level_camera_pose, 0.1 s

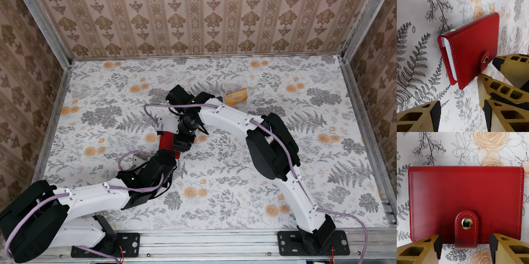R -97 906 497, -38 93 3, 6 0 100, 43. L -125 890 410, 19 66 73, 17 -76 63, 40. Camera 947, -3 86 50, 100 3 0
R476726374462593503506500600043 L469723352519566573517424563040

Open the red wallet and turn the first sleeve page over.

R476727374463593503506500600044
